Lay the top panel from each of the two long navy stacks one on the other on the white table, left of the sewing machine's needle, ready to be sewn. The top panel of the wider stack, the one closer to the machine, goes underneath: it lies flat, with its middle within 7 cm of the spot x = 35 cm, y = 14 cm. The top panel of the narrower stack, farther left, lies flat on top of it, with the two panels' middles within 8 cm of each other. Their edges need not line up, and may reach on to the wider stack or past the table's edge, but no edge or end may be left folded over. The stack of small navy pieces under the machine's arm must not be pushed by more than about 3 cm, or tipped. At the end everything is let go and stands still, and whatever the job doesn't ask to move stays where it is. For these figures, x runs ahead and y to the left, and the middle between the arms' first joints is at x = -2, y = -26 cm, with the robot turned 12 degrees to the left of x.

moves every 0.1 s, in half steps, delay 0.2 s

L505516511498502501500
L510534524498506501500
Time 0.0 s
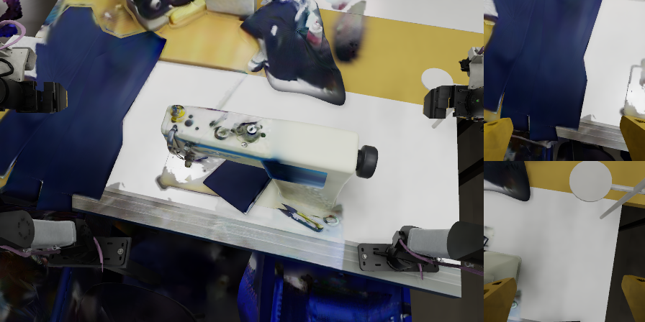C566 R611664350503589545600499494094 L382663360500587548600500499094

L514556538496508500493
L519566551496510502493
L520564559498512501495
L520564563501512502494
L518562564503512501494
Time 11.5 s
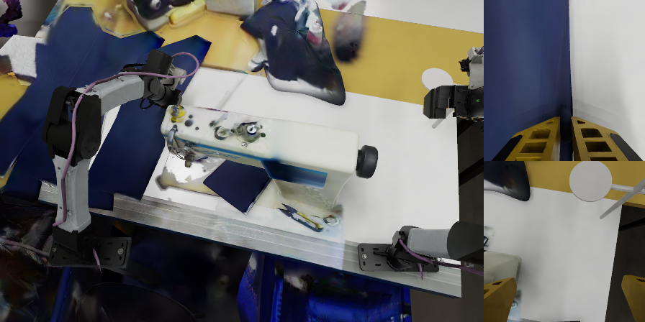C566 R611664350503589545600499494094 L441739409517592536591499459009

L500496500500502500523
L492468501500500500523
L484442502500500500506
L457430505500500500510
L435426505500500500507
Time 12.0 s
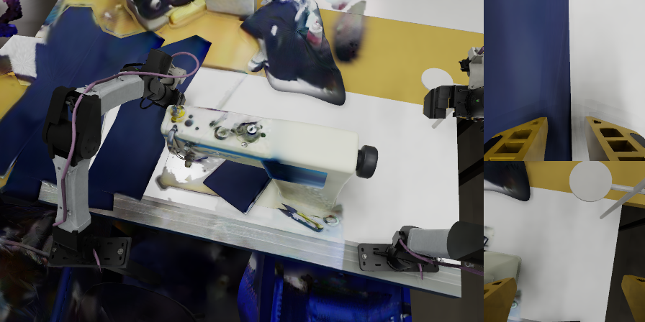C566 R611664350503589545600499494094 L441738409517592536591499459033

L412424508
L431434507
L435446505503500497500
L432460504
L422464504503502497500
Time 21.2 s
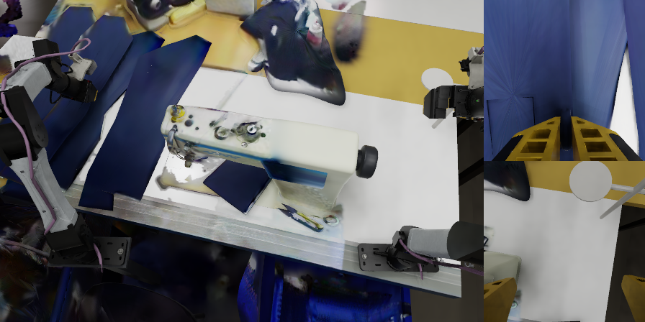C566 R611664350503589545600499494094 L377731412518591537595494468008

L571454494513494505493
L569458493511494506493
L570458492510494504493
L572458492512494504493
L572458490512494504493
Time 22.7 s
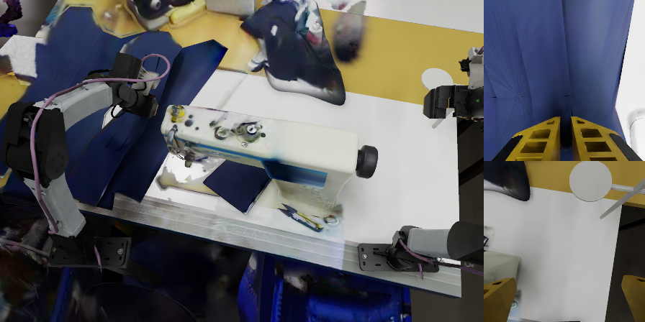C566 R611664350503589545600499494094 L427728395516592537594497466008

L522508510512490502493
L515516511512492502493
L514518512510492502493
L514520512507494501493
L512518514507494501493
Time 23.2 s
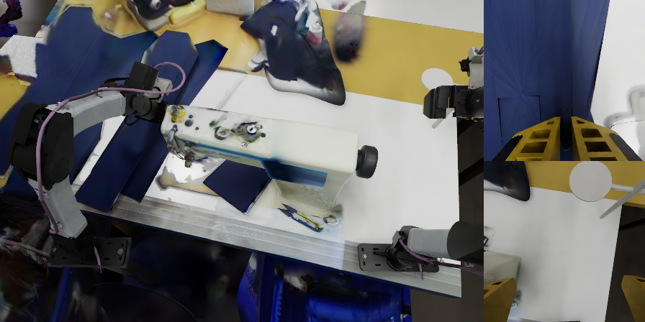C566 R611664350503589545600499494094 L434731392516591539594497467008

L510516513505496502493
L509514511506496504493
L509514511506496504493
L508514510506496504493
L506512510506496504493
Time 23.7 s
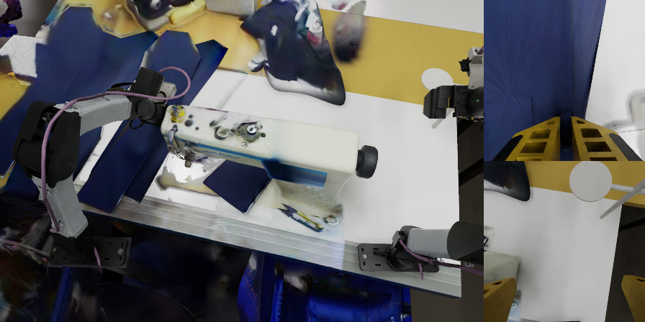C566 R611664350503589545600499494094 L436735392516590539595497468008

L503506512506496504493
L501502513506496504493
L498500512506496504493
L498500512504496505493
L498500510504496505493
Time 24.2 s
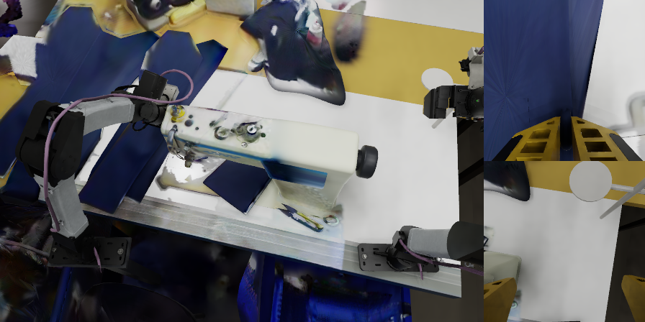C566 R611664350503589545600499494094 L437737392516590540595497468008

L500498511503498503493
L500498511
L500496511
L502494510
L504492509
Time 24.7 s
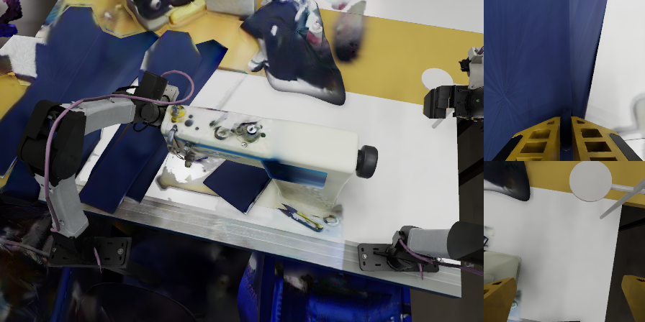C566 R611664350503589545600499494094 L437738392514590540595499469008

L504490509
L503492507
L503494503
hold
hold
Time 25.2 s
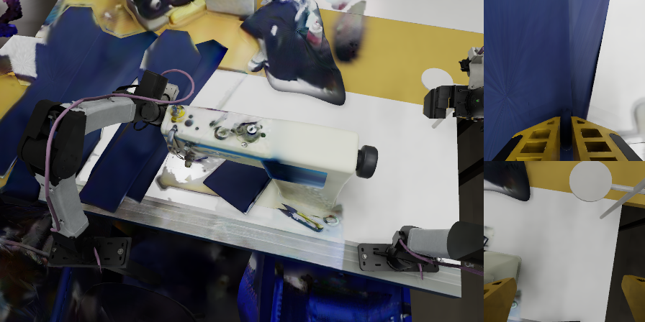C566 R611664350503589545600499494094 L437737393514590542595499469008

L500496500500500500514
L500494500500500500514
L501472497500500500513
L498450496
L486414488500498500508
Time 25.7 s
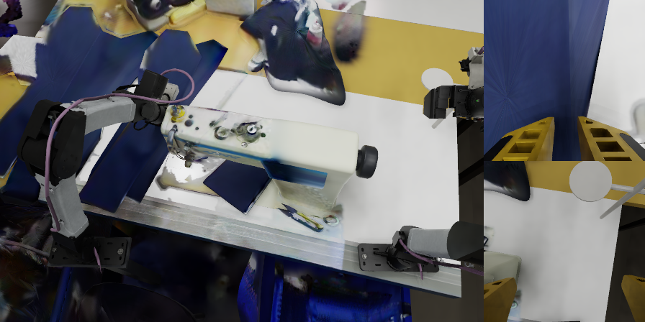C566 R611664350503589545600499494094 L437737393514590542595499469021

L473382483500498500507
L448364474502496499523
L428366467502494499520
L404386458498492501528
L399402451494494502518
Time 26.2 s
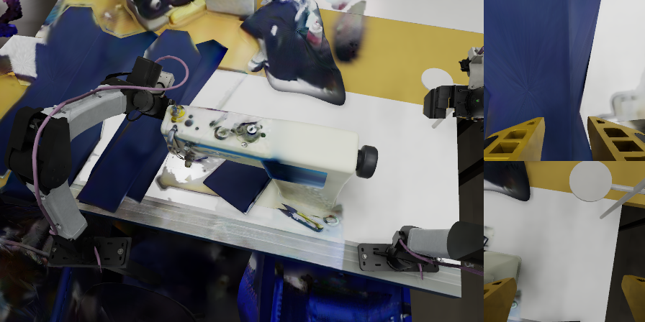C566 R611664350503589545600499494094 L434717393514588545596499471047

L403408449494496500526
L407404448494498500518
L418410450496498500522
L428418452496500500513
L457450459496504500507
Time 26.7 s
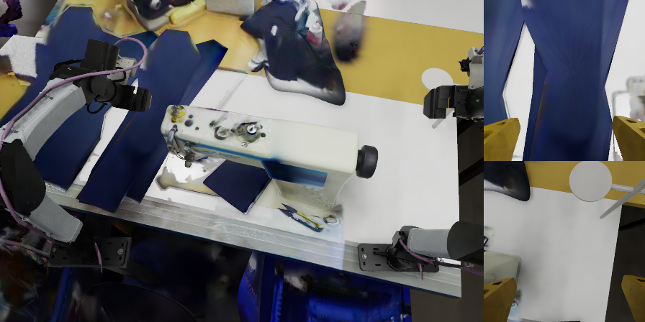C566 R611664350503589545600499494094 L416701388510588546598500478084

L478476468493506499500
L494492474493506499500
L496494480497504497500
L495490487
L495490489
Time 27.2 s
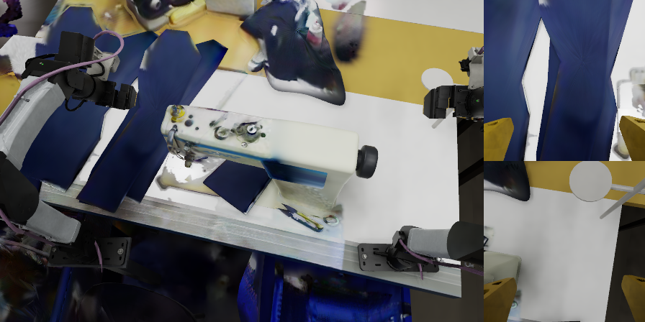C566 R611664350503589545600499494094 L410694384510589544598499479094

L495490489
L497492493
L498496494
hold
L499506498
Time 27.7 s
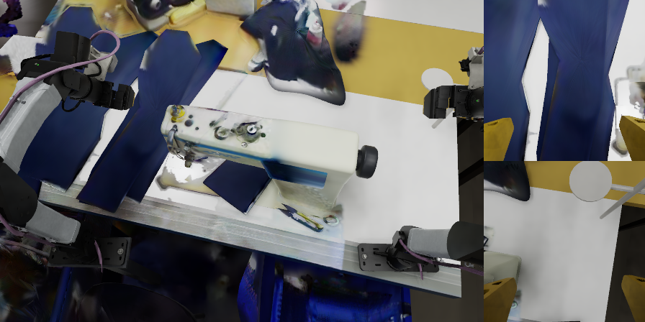C566 R611664350503589545600499494094 L409692383512589545598498478094

L499504498
L499504498
L500504500
L500504500
L500504500
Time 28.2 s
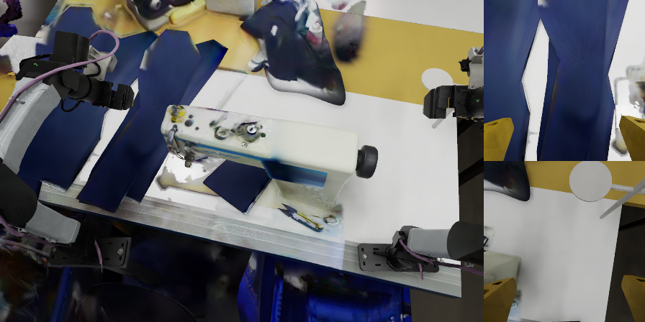C566 R611664350503589545600499494094 L409692383512589545597498478094

L500504500
L499504498
L499504498
L500504500
hold
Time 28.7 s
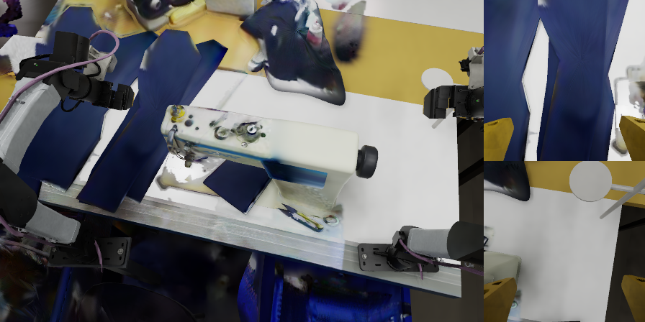C566 R611664350503589545600499494094 L409692382512589544597498478094

hold
hold
hold
hold
hold
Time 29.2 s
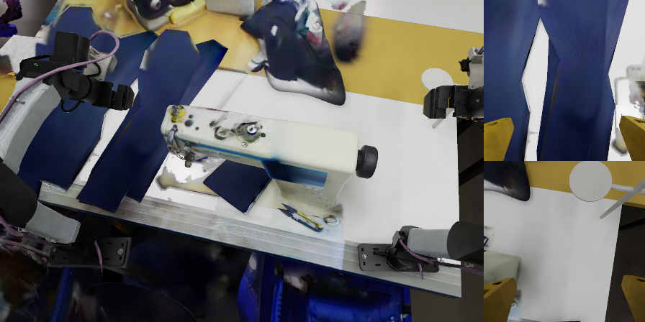C566 R611664350503589545600499494094 L409692382512589544597498478094

done
